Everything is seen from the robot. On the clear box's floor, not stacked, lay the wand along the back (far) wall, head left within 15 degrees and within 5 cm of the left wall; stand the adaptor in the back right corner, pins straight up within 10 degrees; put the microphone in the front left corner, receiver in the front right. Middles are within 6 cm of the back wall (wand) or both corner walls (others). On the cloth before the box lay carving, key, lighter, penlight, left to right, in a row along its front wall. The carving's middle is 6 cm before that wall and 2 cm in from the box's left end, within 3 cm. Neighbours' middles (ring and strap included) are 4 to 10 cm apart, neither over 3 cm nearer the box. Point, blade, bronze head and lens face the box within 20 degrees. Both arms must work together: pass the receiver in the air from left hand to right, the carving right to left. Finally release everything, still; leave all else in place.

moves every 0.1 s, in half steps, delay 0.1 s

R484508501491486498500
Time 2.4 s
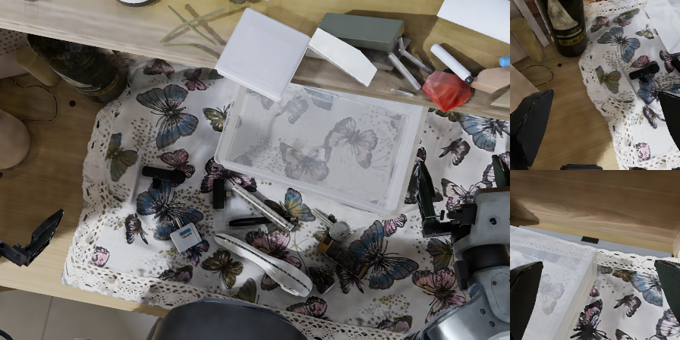C581 R564666278491531595600499509082e549674212 L439664268542557571586499449082e430663208

R468514504485470495500
R444526507475450487500
R429534510470436484500
R415536513470424471492
R409538512472414465492
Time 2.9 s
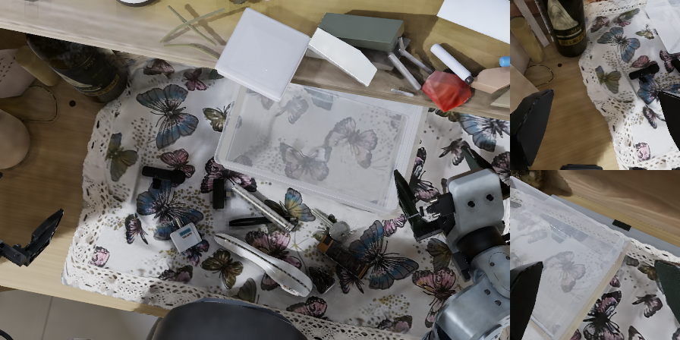C581 R553671279464550579589494545078e558669213 L439664268542557571586499449082e430663208

R408542510479412457492e555450530
R410542510487410454500e547446540
R416538501494408458495
R424532495499406465500
R443524479500404471500
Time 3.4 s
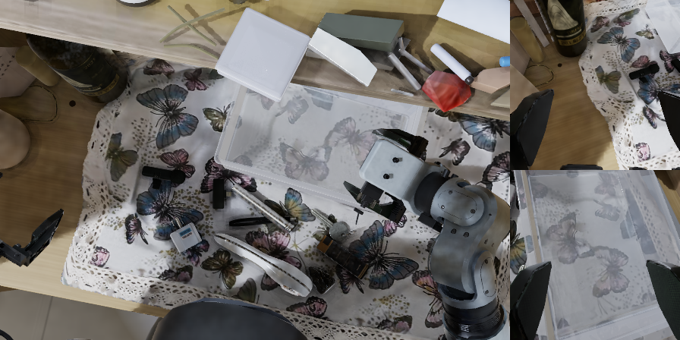C581 R536680279442573537534480592068e567659221 L439664268542557571586499449082e430663208

R457514470500402478500e515452542
R468510464500400480495e509450545
R469508459499400484495
R467508458501400485495
R471506459505400485500
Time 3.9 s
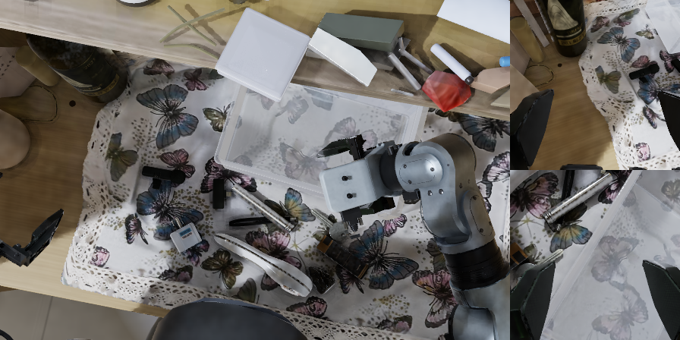C581 R528683272445583491458482589062e567650232 L439664268542557571586499449082e430663208

R473506458507400484500
R473508458507400486500
R474508460509402486495
R472506461512402487495
R472506465514404491495
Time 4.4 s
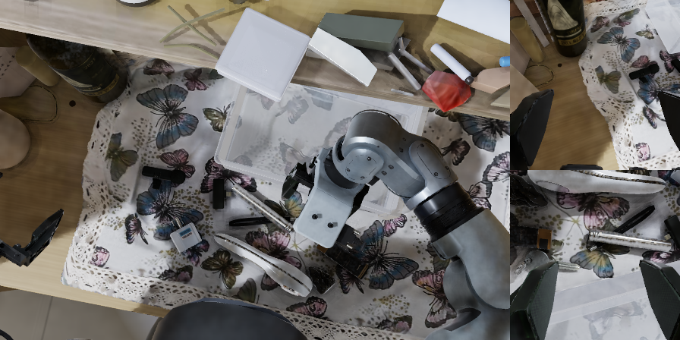C581 R522686265473590465409488540058e561640244 L439664268542557571586499449082e430663208

R471504467517402493500
R472504471519402494500
R472504473522402496500
R470504473523402502495
R469502476525404503495
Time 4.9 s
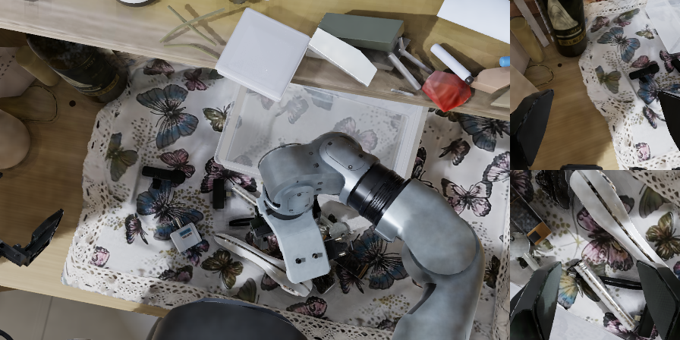C581 R513689255509594468410494458052e548636251 L439664268542557571586499449082e430663208

R470500482524412505500e456482513
R473498485522422508500e459480510
R480498490516440507500
R480498492511452506500
R486494501509472504500
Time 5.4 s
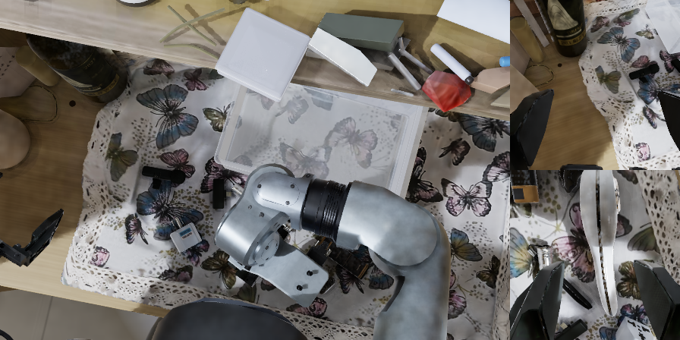C581 R507690250518597486443499418050e540635253 L439664268542557571586499449082e430663208

R489492506507488505500
R492490510505498505500
R492490510
R492490510
R492490510e498486502
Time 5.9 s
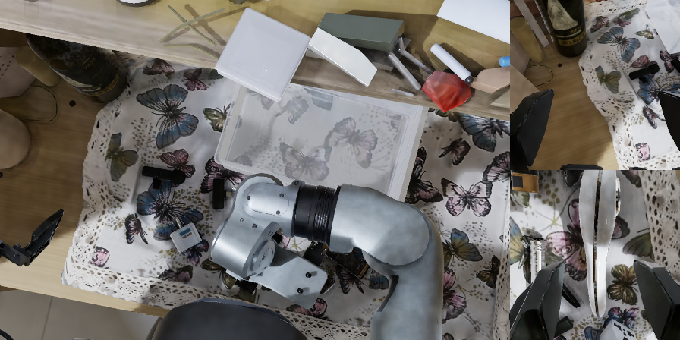C581 R506690249518598490450500413050e538635253 L439664268542557571586499449082e430663208

R493492507e498486502
R497496505
hold
hold
R498518500
R496536501
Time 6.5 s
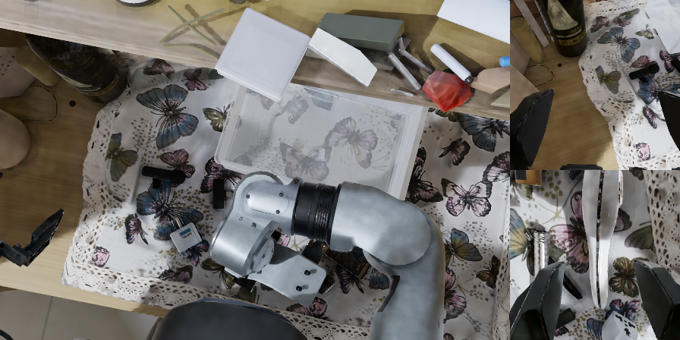C581 R506689250517598491450501413050e538635253 L439664268542557571586499449082e430663208

R498548498
R500546500
R502538500e496510499
R502530500e496498501
R506526501
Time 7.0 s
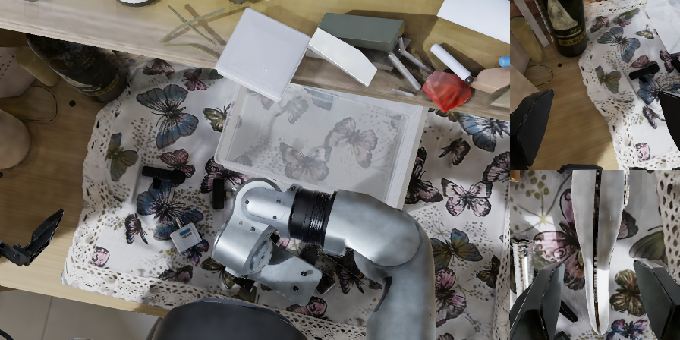C581 R506699250517598491451500413050e538641252 L439664268542557571586499449082e430663208

R504524497
R502516498498502500460
R500508498500500500460
R498502498500500500465
R497502496500498500479
